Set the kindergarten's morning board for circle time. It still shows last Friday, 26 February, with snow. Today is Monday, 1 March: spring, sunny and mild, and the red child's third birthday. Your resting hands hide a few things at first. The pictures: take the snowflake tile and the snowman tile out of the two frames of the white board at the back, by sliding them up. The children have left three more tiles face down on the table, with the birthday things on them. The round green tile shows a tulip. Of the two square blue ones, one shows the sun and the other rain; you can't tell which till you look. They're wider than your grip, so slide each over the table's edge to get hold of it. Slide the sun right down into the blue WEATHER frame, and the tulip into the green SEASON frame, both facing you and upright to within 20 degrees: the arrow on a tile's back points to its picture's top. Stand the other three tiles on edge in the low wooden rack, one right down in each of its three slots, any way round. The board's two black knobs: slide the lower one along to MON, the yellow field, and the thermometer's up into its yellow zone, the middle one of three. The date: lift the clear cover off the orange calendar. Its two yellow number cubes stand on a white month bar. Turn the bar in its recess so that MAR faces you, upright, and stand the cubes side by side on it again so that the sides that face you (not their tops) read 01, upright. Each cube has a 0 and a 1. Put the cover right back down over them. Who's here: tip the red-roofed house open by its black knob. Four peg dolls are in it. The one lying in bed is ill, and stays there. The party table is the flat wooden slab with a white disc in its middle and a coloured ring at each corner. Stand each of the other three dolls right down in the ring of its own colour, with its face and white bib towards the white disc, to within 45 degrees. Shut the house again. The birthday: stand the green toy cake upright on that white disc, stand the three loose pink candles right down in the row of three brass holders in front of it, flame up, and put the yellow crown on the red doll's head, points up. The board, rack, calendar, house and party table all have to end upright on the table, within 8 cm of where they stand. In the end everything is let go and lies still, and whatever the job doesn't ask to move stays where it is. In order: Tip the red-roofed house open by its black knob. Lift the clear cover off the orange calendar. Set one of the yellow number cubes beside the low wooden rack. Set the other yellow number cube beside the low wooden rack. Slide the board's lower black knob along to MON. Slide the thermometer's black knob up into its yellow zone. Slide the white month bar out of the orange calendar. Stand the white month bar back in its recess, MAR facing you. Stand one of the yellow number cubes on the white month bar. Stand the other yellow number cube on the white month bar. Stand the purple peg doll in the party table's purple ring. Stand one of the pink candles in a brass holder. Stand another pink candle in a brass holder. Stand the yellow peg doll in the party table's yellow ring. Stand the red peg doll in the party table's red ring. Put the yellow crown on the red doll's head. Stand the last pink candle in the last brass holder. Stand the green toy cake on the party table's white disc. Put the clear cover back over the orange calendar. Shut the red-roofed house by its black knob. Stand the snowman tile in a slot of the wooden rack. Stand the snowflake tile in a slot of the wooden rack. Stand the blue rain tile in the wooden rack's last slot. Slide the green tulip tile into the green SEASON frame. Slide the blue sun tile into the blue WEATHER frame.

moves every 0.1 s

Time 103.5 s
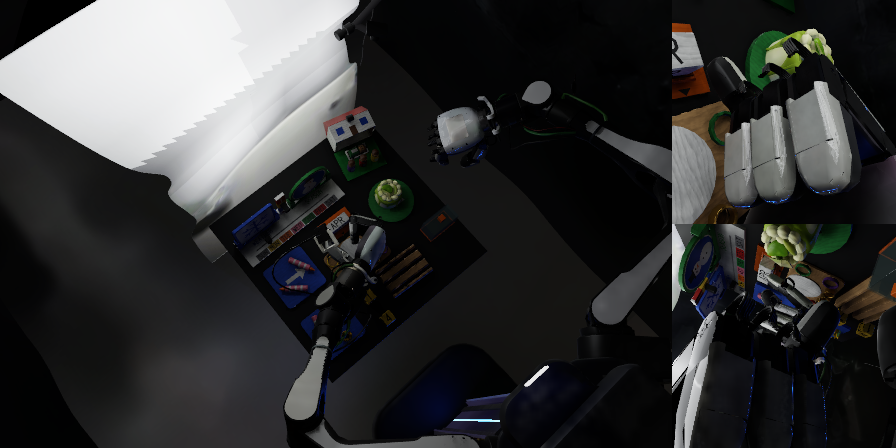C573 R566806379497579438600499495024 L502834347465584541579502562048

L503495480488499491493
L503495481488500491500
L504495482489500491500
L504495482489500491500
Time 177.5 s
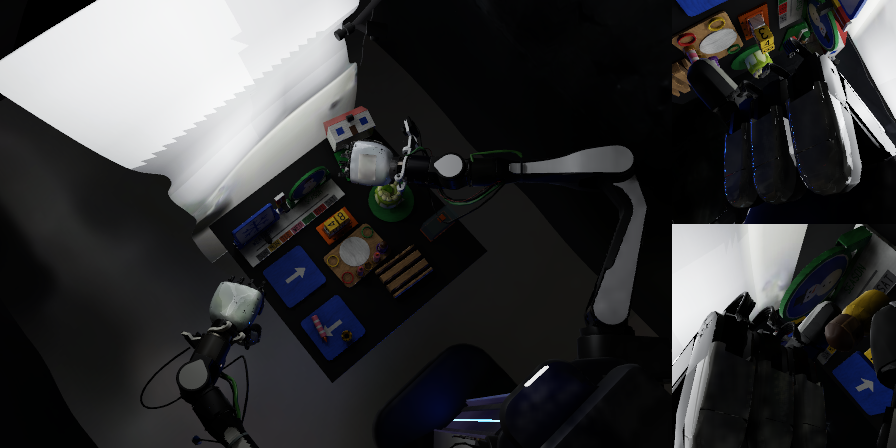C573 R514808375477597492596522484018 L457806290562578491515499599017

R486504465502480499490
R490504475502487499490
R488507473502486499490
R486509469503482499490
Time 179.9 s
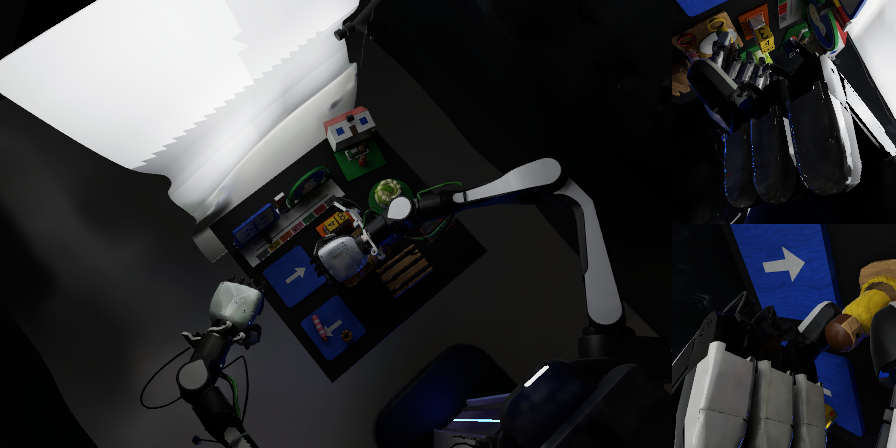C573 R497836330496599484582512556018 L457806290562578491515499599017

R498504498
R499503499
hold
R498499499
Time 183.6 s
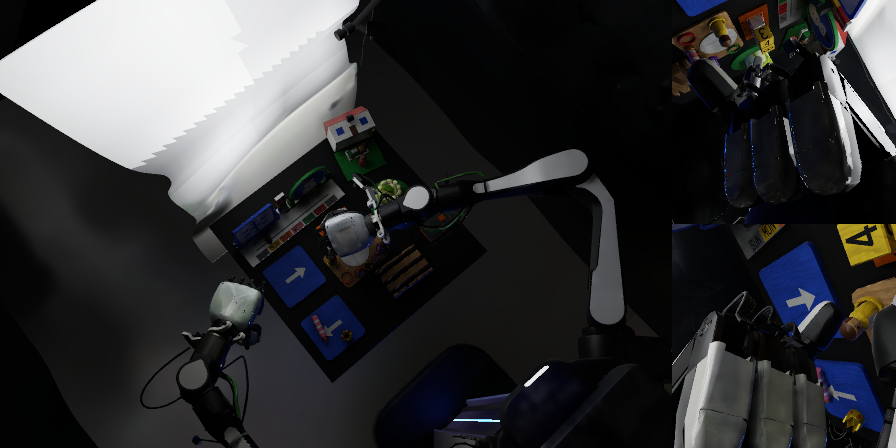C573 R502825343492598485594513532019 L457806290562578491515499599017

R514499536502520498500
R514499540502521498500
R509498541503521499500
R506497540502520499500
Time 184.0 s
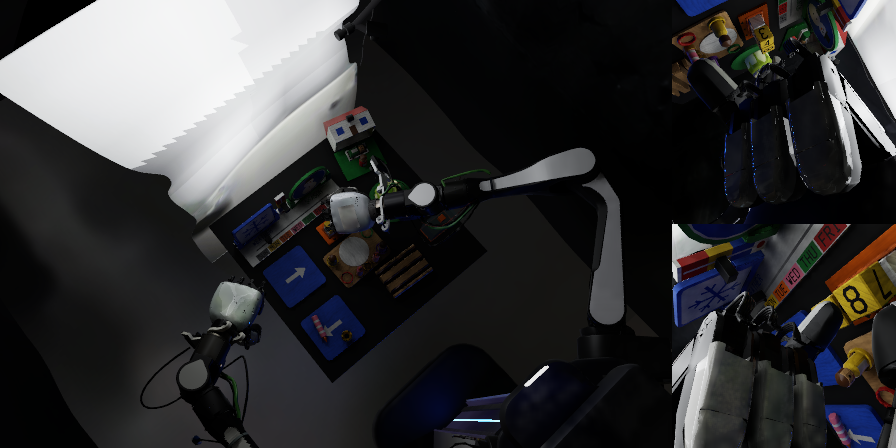C573 R506826357491599490599510506019 L457806290562578491515499599017

R505498538501520498500
R506500539501521498500
R503499523500513499500
R502499523501511499500
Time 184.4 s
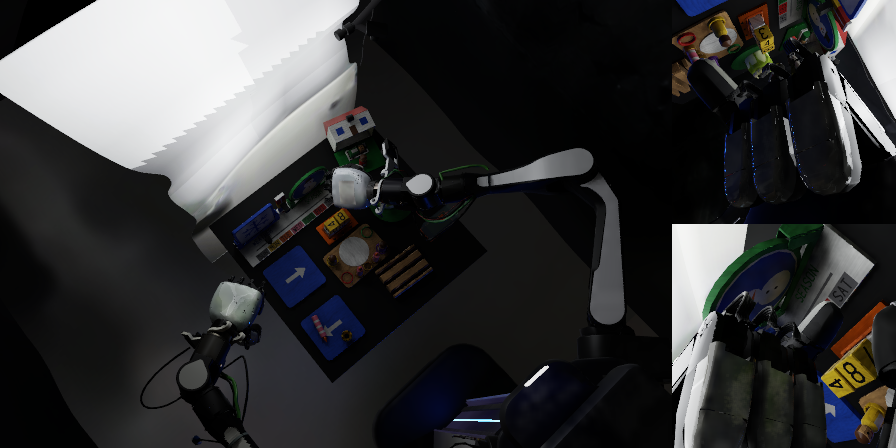C573 R509826370492600494598506483019 L457806290562578491515499599017

R503500529500516499500
R502500522501512499500
R503500524502512498500
R504500528501514498500
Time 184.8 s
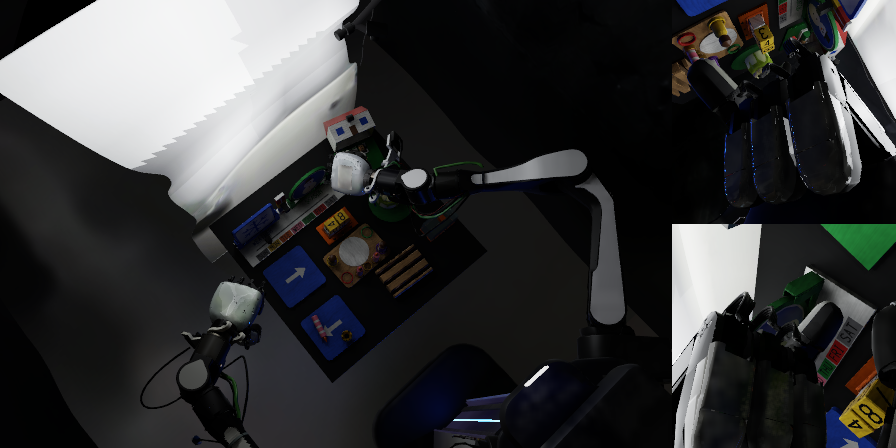C573 R511827379494600496594504466019 L457806290562578491515499599017

R502500523501512499500
R503500520501510498500
R503501518501510498500
R501502515500509499500
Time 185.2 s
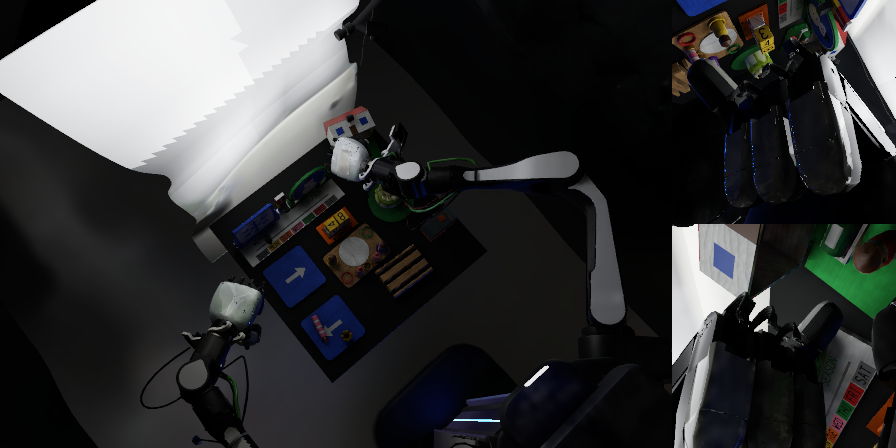C573 R513828388498600499588501452019 L457806290562578491515499599017

R502501514501507499500
R501500510501505500500
R501501508500504500500
R501502506500504499500
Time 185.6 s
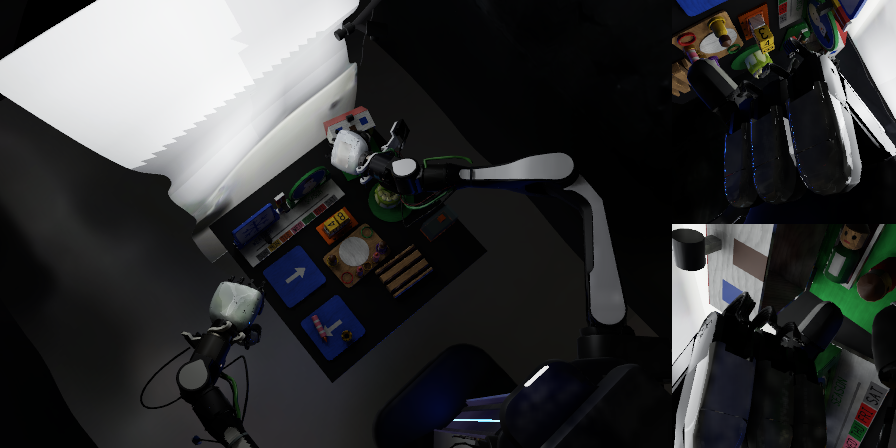C573 R514829392499600499584501446019 L457806290562578491515499599017

R502502506500504499500
R502502506501503499500
R502502506501503499500
R501502505
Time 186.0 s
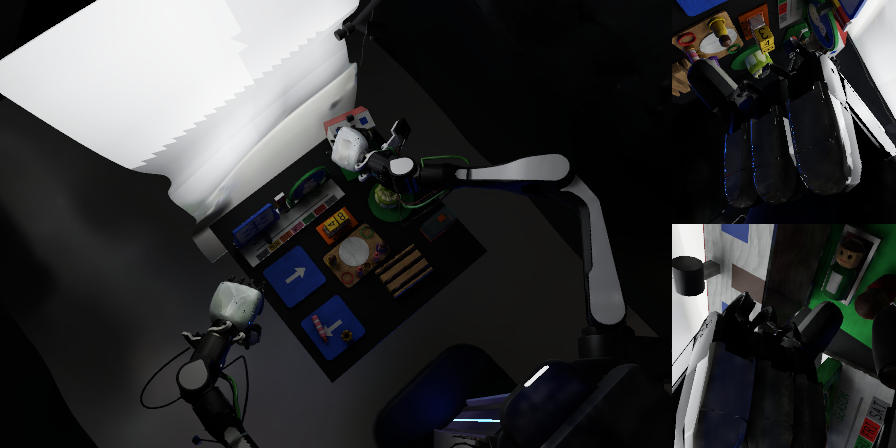C573 R515830394500600500582500442019 L457806290562578491515499599017

R500500503
hold
R499498500
R499498501
R499498501
hold
R499503500
R499507500
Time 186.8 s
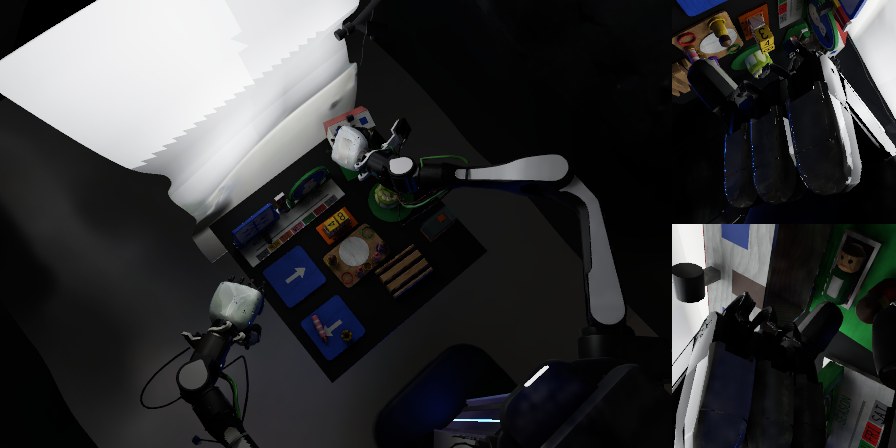C573 R515831394500600500581500441019 L457806290562578491515499599017

R499512500
R499514499
R499513499
R499510499
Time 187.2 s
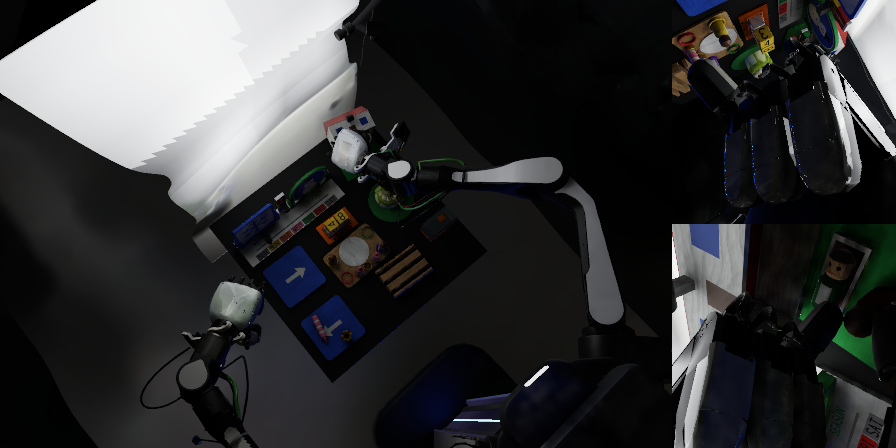C573 R515836394500600500581500441019 L457806290562578491515499599017

R499508499
R499508499
R499508499
R499507499
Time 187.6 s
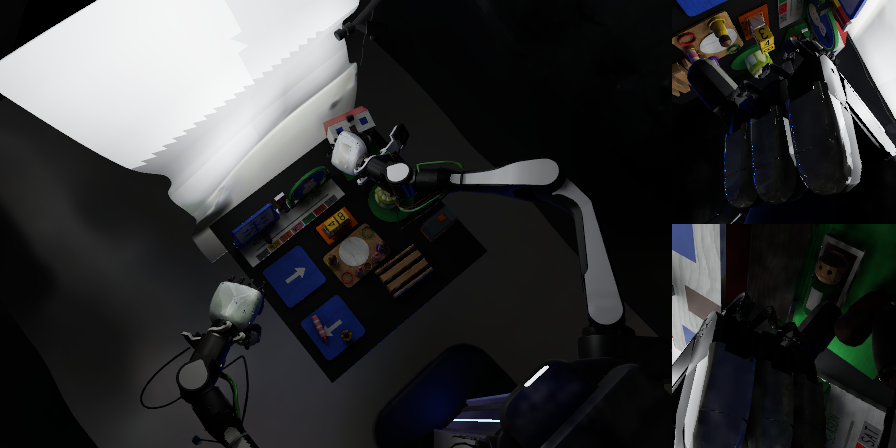C573 R515838394500600500581500441019 L457806290562578491515499599017

R499506499
R499504499
R499502499500500500487
R499501499500500500487
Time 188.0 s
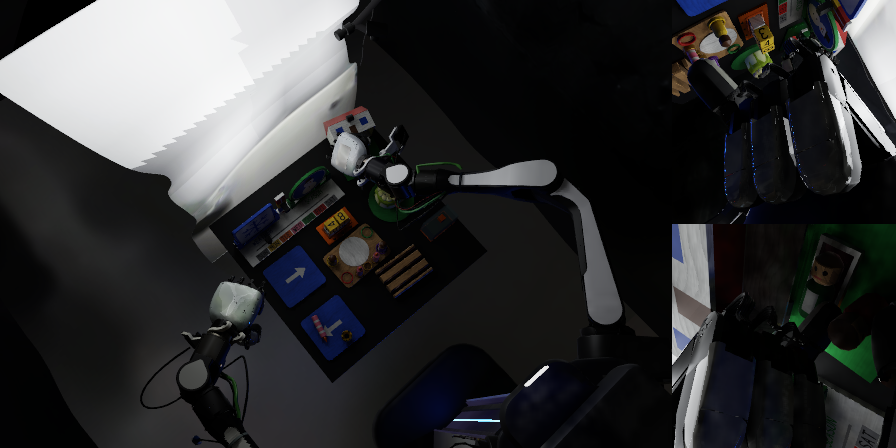C573 R515839394500600500581500442019 L457806290562578491515499599017

R500501499499500500493
R500501500499500500493
R500501500500500500493
hold
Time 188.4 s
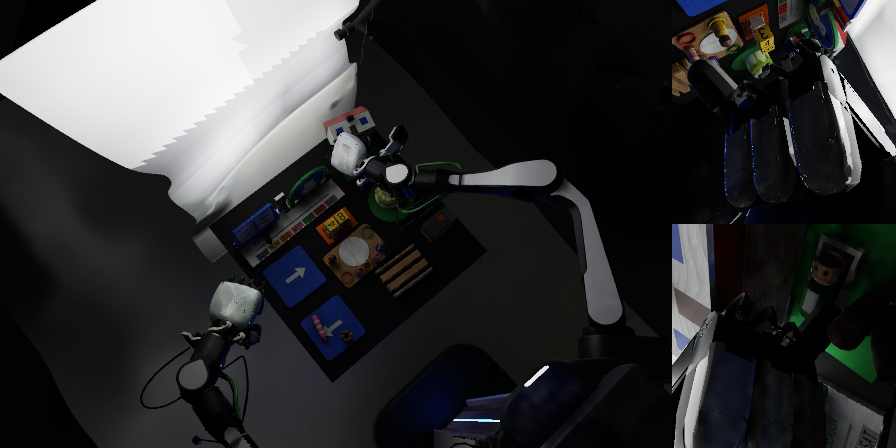C573 R515839394500600500581500442018 L457806290562578491515499599017

hold
hold
hold
R501496501
R501491502
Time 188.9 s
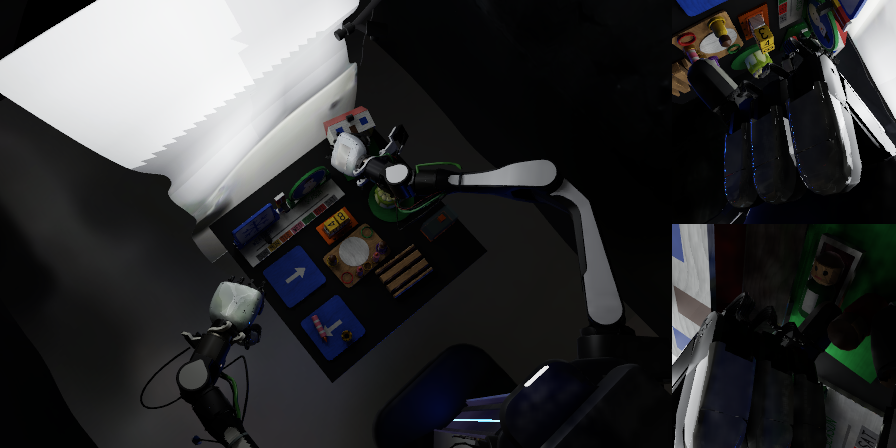C573 R515839394501600500581499442018 L457806290562578491515499599017

R499482499500498502490
R497474496500496503490
R496474489500489504490
R495479483500484504490
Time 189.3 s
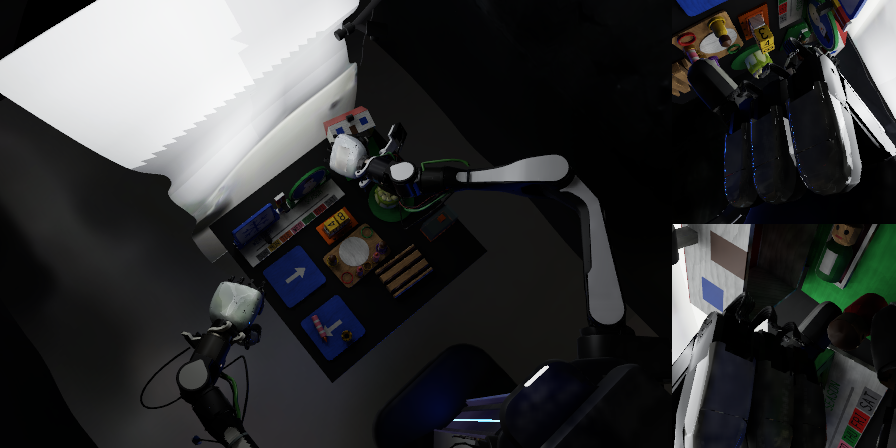C573 R513832389498600499587502451018 L457806290562578491515499599017

R499487478500481503490
R502492476500481502490
R505494477501480501490
R506494477501480501490
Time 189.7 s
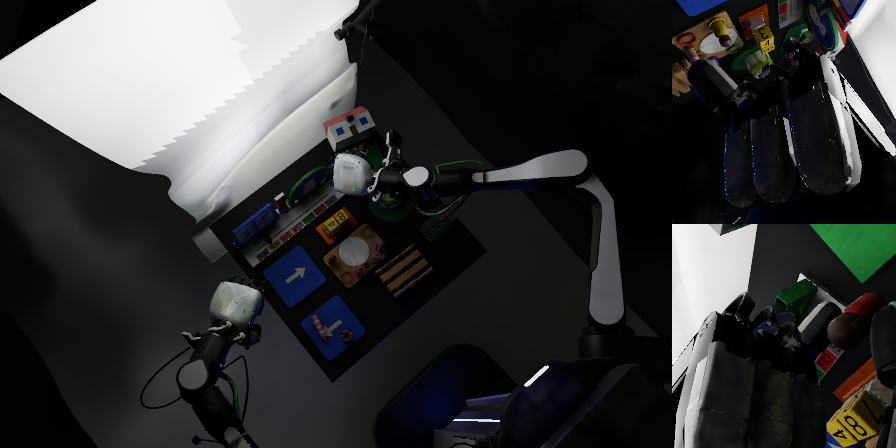C573 R512829378496600498597504478018 L457806290562578491515499599017

R506495477501481501490
R507496478501481501490
R507497478502480500490
R507497479502480500490
